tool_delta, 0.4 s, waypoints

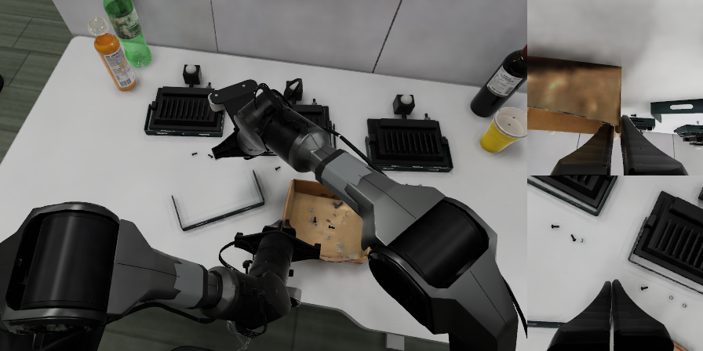R -28 594 367, -14 92 37, 92 -1 39, 0. L 36 655 225, 18 68 71, -98 8 17, 6. Camera 705, 0 89 45, 100 0 0

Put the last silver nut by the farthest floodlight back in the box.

R534450585497502513536 L500500500500500500496
